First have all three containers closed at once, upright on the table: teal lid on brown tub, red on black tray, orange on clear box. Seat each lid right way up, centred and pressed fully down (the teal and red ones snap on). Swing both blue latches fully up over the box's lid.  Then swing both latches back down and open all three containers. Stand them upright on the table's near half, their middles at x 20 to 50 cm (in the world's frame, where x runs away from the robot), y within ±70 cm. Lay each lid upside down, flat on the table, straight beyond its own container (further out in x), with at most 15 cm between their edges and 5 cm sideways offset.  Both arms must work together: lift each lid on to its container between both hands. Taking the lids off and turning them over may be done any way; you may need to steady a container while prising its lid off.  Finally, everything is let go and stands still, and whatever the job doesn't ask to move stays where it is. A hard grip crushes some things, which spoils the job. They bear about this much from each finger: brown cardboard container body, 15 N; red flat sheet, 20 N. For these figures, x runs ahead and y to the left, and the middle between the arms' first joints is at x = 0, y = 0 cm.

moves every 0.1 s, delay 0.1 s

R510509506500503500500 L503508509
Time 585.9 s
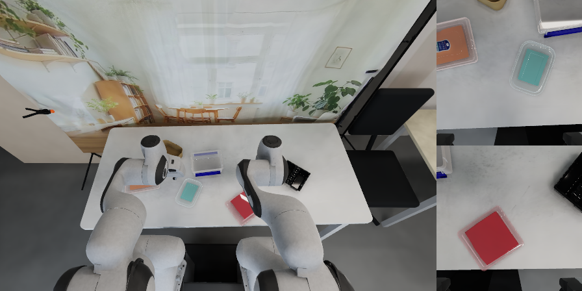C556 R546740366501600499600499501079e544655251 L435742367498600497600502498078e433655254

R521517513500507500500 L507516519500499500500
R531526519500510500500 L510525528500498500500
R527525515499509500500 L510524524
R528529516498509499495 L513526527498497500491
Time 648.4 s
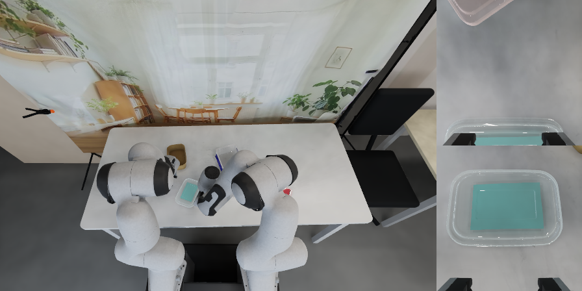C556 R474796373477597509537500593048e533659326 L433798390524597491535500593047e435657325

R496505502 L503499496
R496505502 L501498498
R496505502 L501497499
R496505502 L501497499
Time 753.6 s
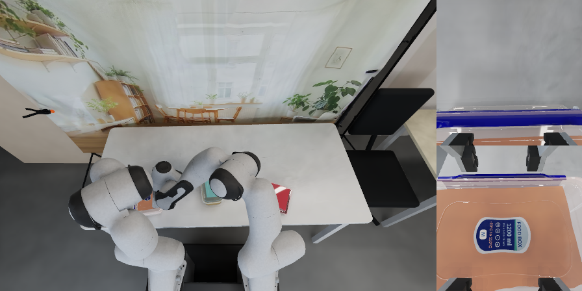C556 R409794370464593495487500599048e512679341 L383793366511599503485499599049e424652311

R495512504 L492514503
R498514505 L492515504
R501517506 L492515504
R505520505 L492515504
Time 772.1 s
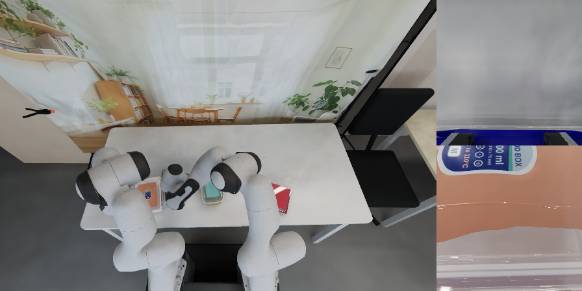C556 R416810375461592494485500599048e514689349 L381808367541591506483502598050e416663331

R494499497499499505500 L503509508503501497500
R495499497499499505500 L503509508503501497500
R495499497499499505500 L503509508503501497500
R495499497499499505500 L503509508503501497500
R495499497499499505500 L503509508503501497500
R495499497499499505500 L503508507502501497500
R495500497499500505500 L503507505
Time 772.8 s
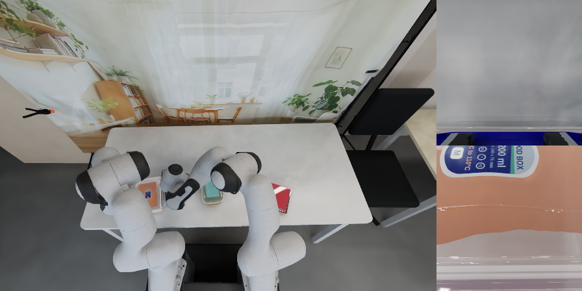C556 R416809375460591494484500599048e514689350 L381808368542590507483500599050e415663332

R496500497499500504500 L504505504
R496500497 L504503503
R496500497 L505502502
R496500497 L505502502
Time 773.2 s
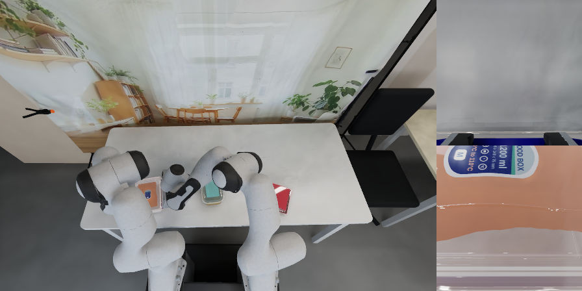C556 R416809375457590493484500599048e515690351 L381809368543590507483500599050e414664333

R496500497 L505502502
R503499498 L498502501
R508499499 L493502500
R512499500 L489503499
R512499500 L489502499
R513498502 L487500498
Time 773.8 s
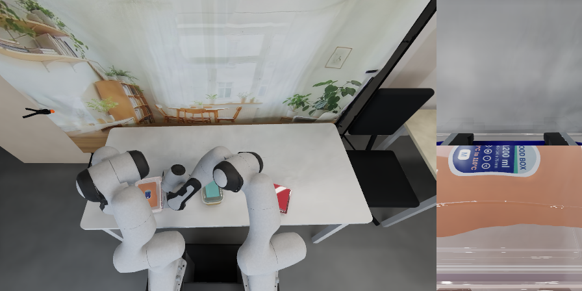C556 R416809375456590493484500599048e516690351 L381810368545589507483500599050e414665334

R514497502 L486499497
R515496502 L485498496
R516496502 L484497495
R516495502 L483496495
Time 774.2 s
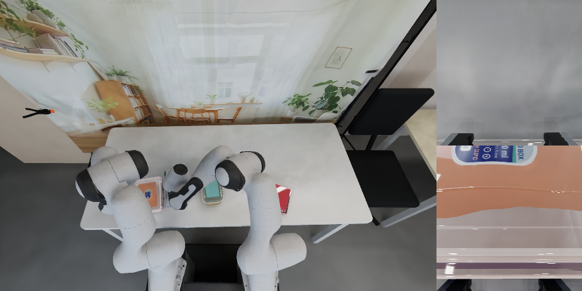C556 R419809376455589493484500599048e518690352 L379810369545589508483500599050e413666334

R515495502 L484496494
R513495501 L486496494
R511495500 L489497494
R510495500 L490497494
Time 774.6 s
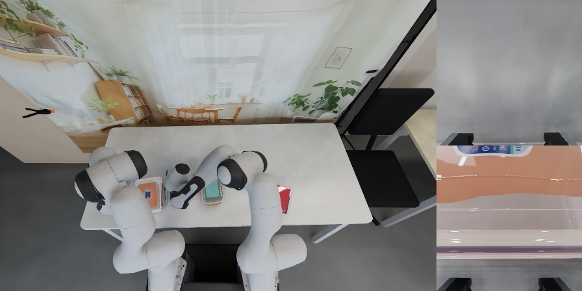C556 R420809376455589492484501599048e520690352 L377810369545589509482499598050e412666334

R509495500 L491498494
R509495500 L491498494
R509495500 L491498494
R509495501 L491497494
R508495501 L491497494
R507496501 L493497495
R505498500 L494498496
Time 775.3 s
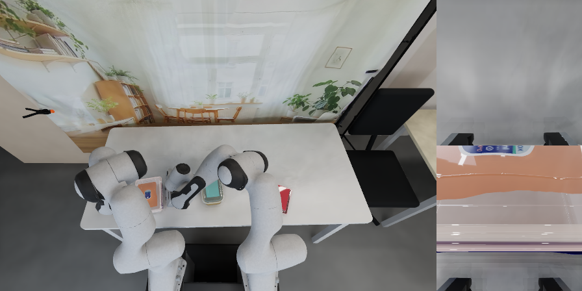C556 R421809376455589492484500599048e521689352 L376810368545589508483499598050e412666334

R504499500 L495498496
R504499500 L495498496
R504499501 L495498496
R504499501 L495498496
R503499501 L495498496
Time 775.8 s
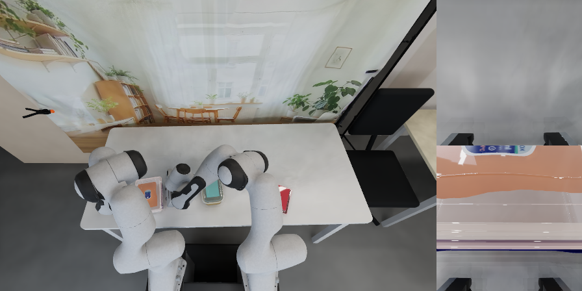C556 R422808376456589492484500599048e521689352 L376810368545589508483499599050e412666334

R503499501 L496498497
R503499501 L497498498
R503499501
R503499501
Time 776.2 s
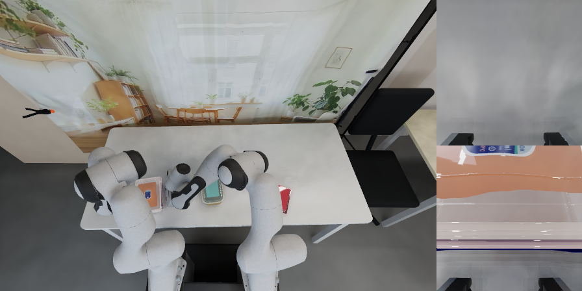C556 R422808376456589493484500599048e521688352 L374809367544589507484500599050e412666334

R503499501
R502500501
R502501501
hold
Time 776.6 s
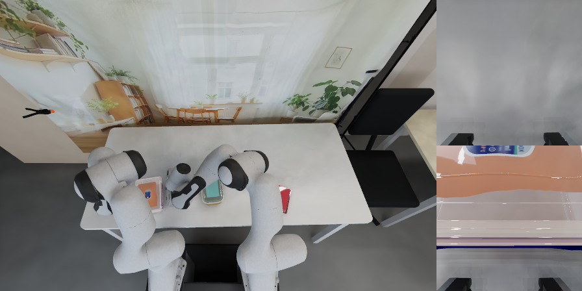C556 R422808376456589493484500599048e521688351 L374809367544589507484500599050e412666334

Re489494491
Re479488483
Re470483474
R496498498e463481468
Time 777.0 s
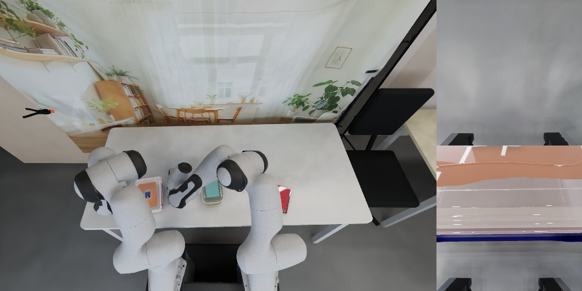C556 R424809377456589491485502599048e519686349 L374809367544589507484500599050e412666334

R494496497e462481464
R494495498503498499500e462484462
R493496500e463487462
R492496501e464491462
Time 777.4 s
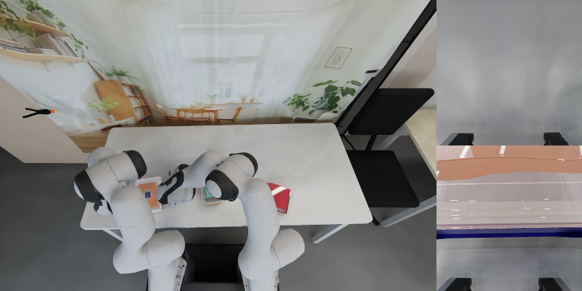C556 R425809375457590493486501599048e509681340 L374809367544589507484500599050e412666334

R491497502
R490498502
R491499502
R492501502
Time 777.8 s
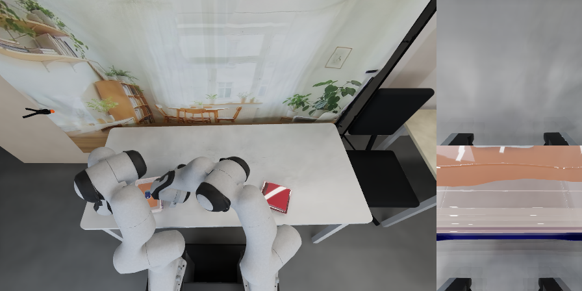C556 R424808375457590494485499599048e502678332 L374809367544589507484500599050e412666334

R494502502
R494502501
R494502500
R494502500
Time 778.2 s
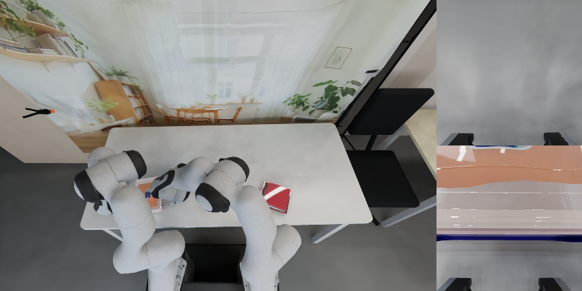C556 R424808376457590494484499599048e501678332 L374809367544589507484500599050e412666334

R494502500
R494502500
R494502500
R495503500
R497503500
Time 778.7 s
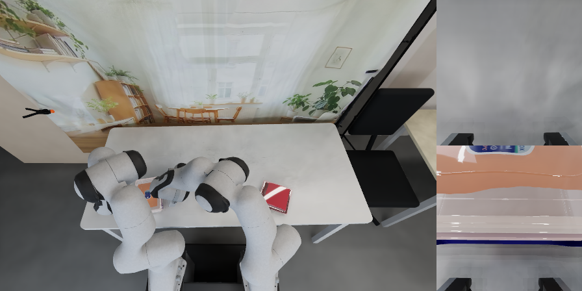C556 R423807376457590493483500599048e501678332 L374809367544589507484500599050e412666334

R498504500
R499504500
R499504500
R499504500
R499504500
R499504500
R499504501
R498503501
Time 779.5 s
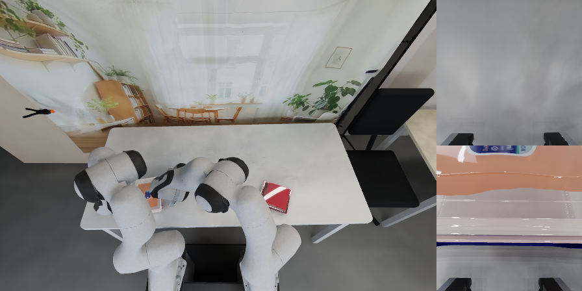C556 R423807376457590493483500599048e501679332 L374809367544589507484500599050e412666334

R499502501
hold
hold
R503496501498501508500 L496496500502500492500
R507492502497501516500 L492493499503500484500
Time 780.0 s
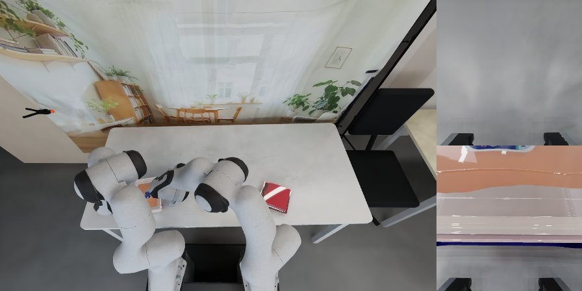C556 R423808376456590492483500599048e502679333 L375809367545589507484500599050e411666334

R511488504496500522500 L486489499505500478500
R516486508497500525500 L480489499506500476500
R515486508497500526500 L480493500506501476500
R511487504497500526500 L483498501506502475500
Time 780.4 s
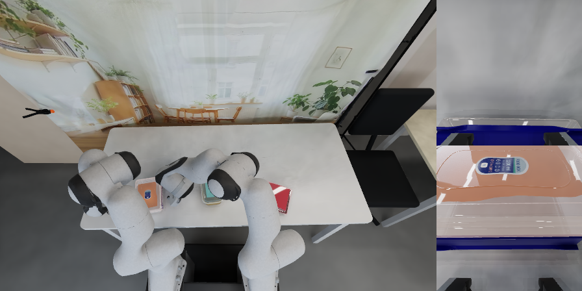C556 R425805376438578489484501599048e513681342 L374803366563577511482501598050e406667332

R501490499497499525495 L493504504506502476495
R493492495497499524495 L500509507506503476495
R488494493497499524495 L506511509507503477495
R486494494497499523495 L507512510507503478495
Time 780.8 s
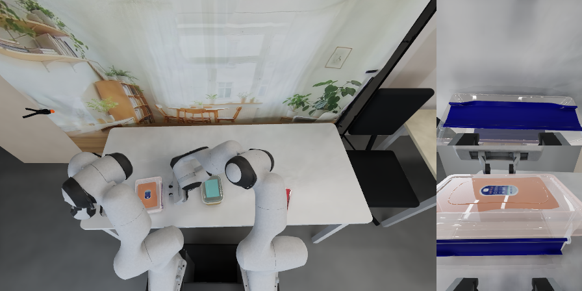C556 R426802377420559487485501599039e527686352 L374799365580558513481503598042e398672333

R489495497498499517495 L503512510507502484495
R491495498498500516495 L501511510507501485495
R491494498498500516495 L502509510508500485495
R491493497498500516495 L502508510508499485495
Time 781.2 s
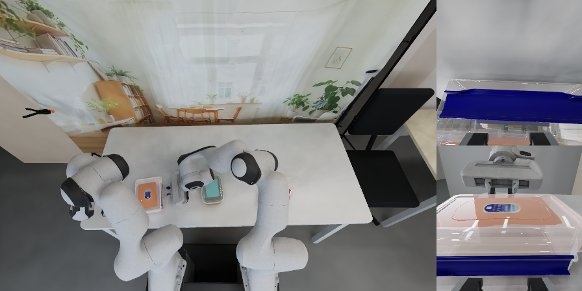C556 R423802376411543485484501599028e533692357 L377799366590543512484505599027e393677336

R492495498499500511495 L502510510508499489495
R492496498499500507495 L501511511507499494495
R493495498500500504495 L500511511507498497495
R495494497500500503495 L498510511507498498495
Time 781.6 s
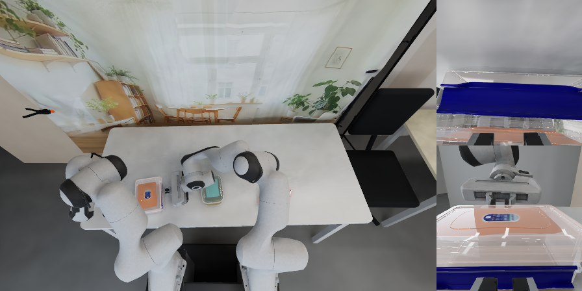C556 R421801376407534485484501599013e535696359 L379799365593534512485505599016e390681337

R497495497501500502495 L497509511507498498495
R499495497501500502495 L496509510506498498495
R500496497 L496509510506498498495
R500496497 L496509510506498498500
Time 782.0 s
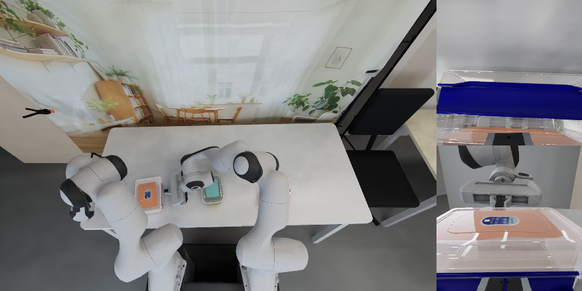C556 R420801376407533485485501599001e535697359 L380799366593533512486505599000e390681337

R500496497 L496510510506498498500
R500496497 L496510510506498499500
R501497498 L496510510506498499500
R502498498 L496510509506498499500
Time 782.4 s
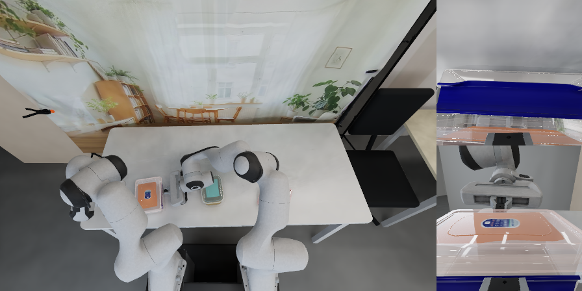C556 R419800376406532485485500599000e535697359 L380798366594533512486505599000e390681337

R503500498 L496510509506498499500
R502500497 L496510509506498499500
R502500497 L496510509506498499500
R502500497 L496510509506498499500
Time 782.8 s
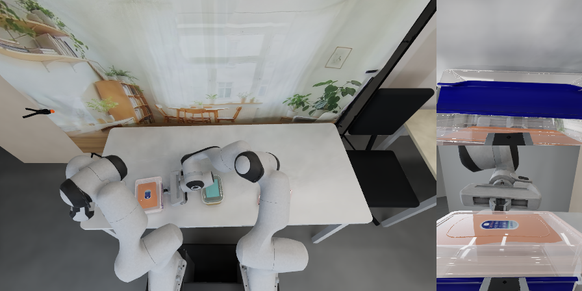C556 R419800376406531486485500599000e536697360 L379798366594533512486505599000e390681337

R502500497 L496509508505498499500
R502500497 L497508506503498499500
R502500497 L498505503
R502500497 L499502502
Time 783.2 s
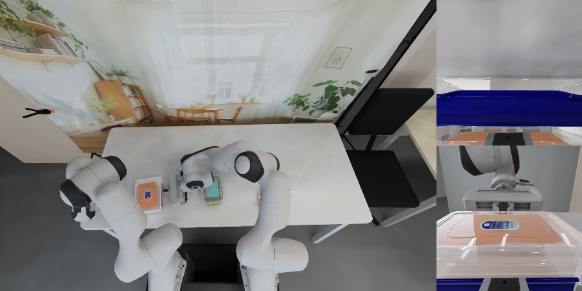C556 R419800376406531486485500599000e536697360 L379801368594532515484501599000e389683337

R502500498 L499500502
R502500499 L499499502
L499499502
L499499502
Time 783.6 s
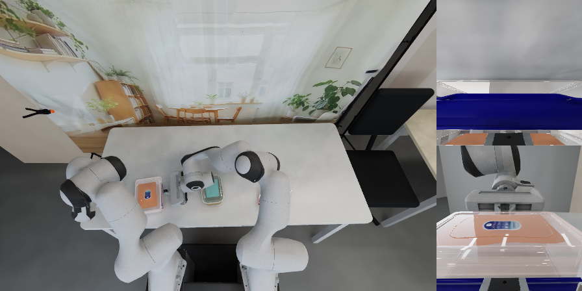C556 R419800376406531485485500599000e536697360 L379801368594532515484501599000e388683338

hold
hold
hold
hold
hold
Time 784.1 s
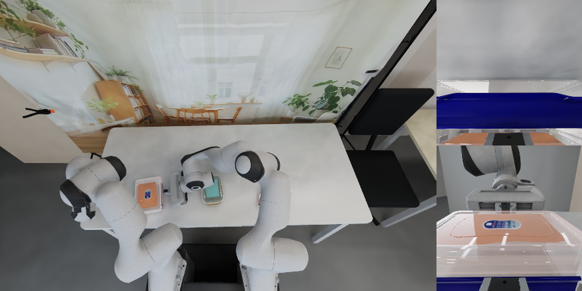C556 R420800376406532485485500599000e536697360 L378801368594532516483500599000e388683338

R496499499 L504498500
R492499499 L508496501
R493499499 L508496501
R490500499 L510497501
R489501499 L512497500
R487502499 L513497499
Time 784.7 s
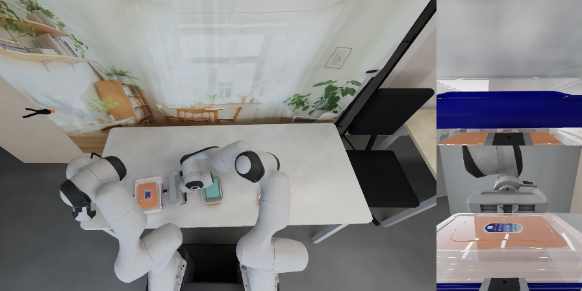C556 R419799375406531485484500599000e536697360 L380801369594531516484500599000e388683338

R486503500 L514497499
R484503501 L514496500
R484504502 L514496500
R486504502 L512496500
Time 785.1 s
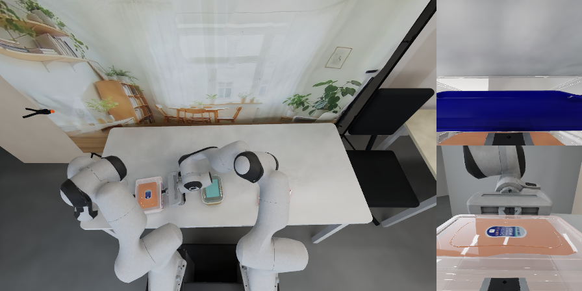C556 R417799374407532484483499599000e535697360 L381801369594529516483500599000e388683338

R486504501 L513496499
R486504501 L513496499
R486504501 L513496499
R486504501 L513496499
R486504501 L513496499
R486504501 L513496499
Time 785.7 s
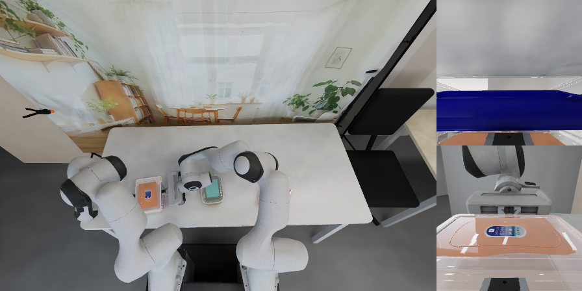C556 R417799374407532485484499599000e535697360 L381801370594530516483500599000e389683338

R486504500 L513497498
R486504500 L513497498
R486504500 L513498498
R486504500 L513498498
R494504502 L505498497
R500504503 L498498496
R503504503 L496498495
R503504503 L495496495
R503503503 L495494495
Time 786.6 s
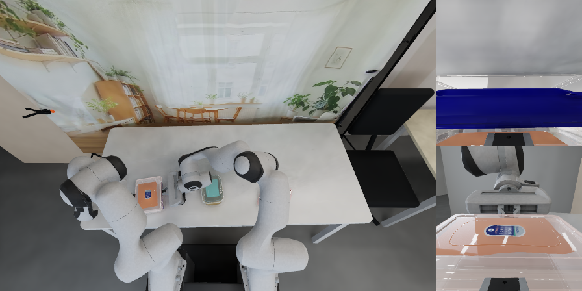C556 R417799375407532485484499599000e535697360 L381801370594531516483500599000e389682337

R501503502 L496493495
R499503501 L497492495
R496503500 L501492496
R493503499 L504493496
